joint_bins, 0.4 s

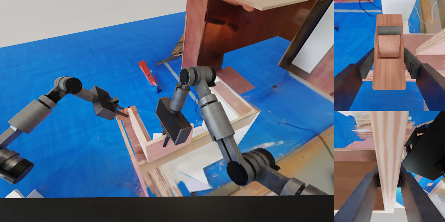R joints 152 -120 -88 -47 -1 113 89, 470 12 710, -12 23 -97, -89 -45 1, 15. L joints -129 -77 127 -72 -52 70 37, 673 214 662, 26 -52 -82, -90 -45 0, 40. Torso joints 429. Base. Camera 143 1 1281, 66 0 -75, -1 -100 0

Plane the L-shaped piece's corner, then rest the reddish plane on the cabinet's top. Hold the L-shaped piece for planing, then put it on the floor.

128 128 128 128 128 128 128 0 106 139 124 98 116 164 103 0 128 128 128 128
